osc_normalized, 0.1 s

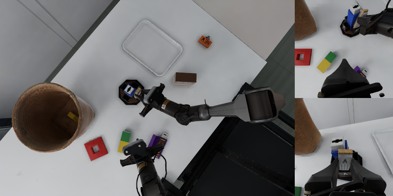R 411 3 104, 86 18 -48, 8 -97 -23, 26. L 287 157 173, 51 -26 -82, -46 -89 -1, 0. Camera 335 44 938, 5 -6 -100, -77 -64 0

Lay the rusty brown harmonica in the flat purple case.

[-0.004, 0.004, -0.004, -0.019, 0.000, -0.001, 1.00, 0.000, 0.000, 0.000, 0.000, 0.000, 0.000, 1.00]
